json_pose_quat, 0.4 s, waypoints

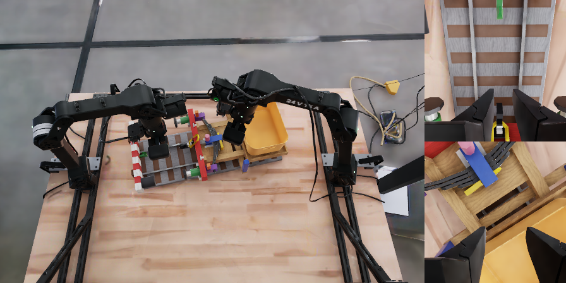R 125 -84 200, 8 14 -99, 93 -37 3, 33. L 90 168 170, 0 0 -100, 98 20 0, 15. Camera -315 -10 1017, 43 1 -90, -1 -100 -1
{"right": {"position": [0.125, -0.084, 0.200], "rotation": [0.034, -0.825, -0.559, -0.073], "gripper": 0.033}, "left": {"position": [0.090, 0.168, 0.170], "rotation": [0.001, 0.633, 0.774, 0.001], "gripper": 0.015}}

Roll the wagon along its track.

{"right": {"position": [0.040, -0.110, 0.184], "rotation": [0.047, -0.675, -0.734, -0.048], "gripper": 0.034}, "left": {"rotation": [0.001, 0.633, 0.774, 0.002], "gripper": 0.014}}
